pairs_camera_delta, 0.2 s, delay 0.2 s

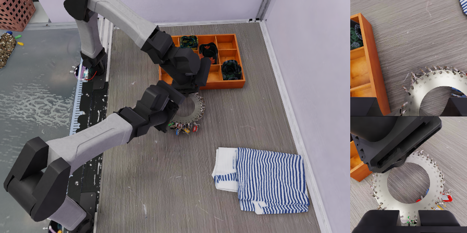R -27 17 841, 45 -13 88, 75 59 -30, 2. L 42 -93 895, 54 42 73, -25 91 -34, 28. Camera 832, 0 -45 -89

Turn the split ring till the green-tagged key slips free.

R: position x=+3 y=-6 z=-7 rotation rx=+12.7 ry=+10.6 rz=-4.9 grip=-2 | L: position x=+2 y=-2 z=-3 rotation rx=-0.6 ry=+0.3 rz=-0.6 grip=-28
